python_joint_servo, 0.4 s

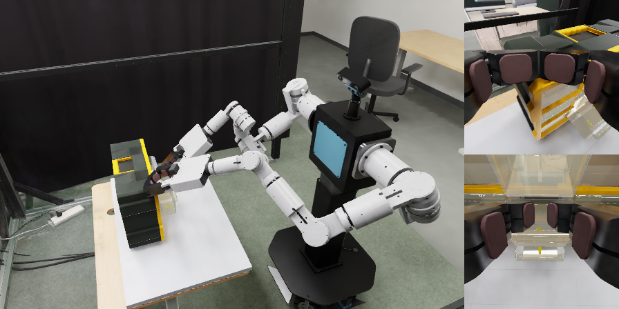R joints 158 -99 52 85 5 -105 -141, 776 -241 212, 76 0 -65, -1 -100 -2, 30. L joints -149 -102 145 -77 -6 60 -39, 861 -78 323, 80 -47 -37, -52 -86 -2, 0. Torso joints 48. Base. Camera 892 1024 1174, -28 -78 -56, -94 34 0
right.servo_j([2.766, -1.725, 0.904, 1.484, 0.092, -1.833, -2.454])
right.gripper.move(0.030)
left.servo_j([-2.604, -1.777, 2.529, -1.336, -0.111, 1.045, -0.673])
left.gripper.move(0.000)
torso.move(0.048)
base.move(0.000, 0.000, 0.000)

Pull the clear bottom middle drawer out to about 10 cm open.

right.servo_j([2.742, -1.726, 0.889, 1.581, 0.054, -1.884, -2.438])
right.gripper.move(0.036)
base.move(0.000, 0.000, -0.001)
